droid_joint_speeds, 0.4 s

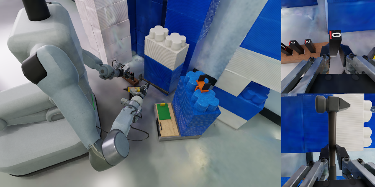R joints -36 40 -56 93 -42 -16 39, 448 -32 291, 74 67 -1, -2 3 100, 14. L joints 67 -54 20 -106 -56 -2 -66, 398 207 156, 72 24 -65, 33 -94 2, 18. Camera 160 -642 1022, 21 58 -79, 94 -35 0

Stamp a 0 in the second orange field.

[0.00, 0.00, 0.00, 0.00, 0.00, 0.00, 0.00, 1.00, 0.01, -0.13, -0.10, 0.22, 0.02, -0.07, 0.04, 1.00]
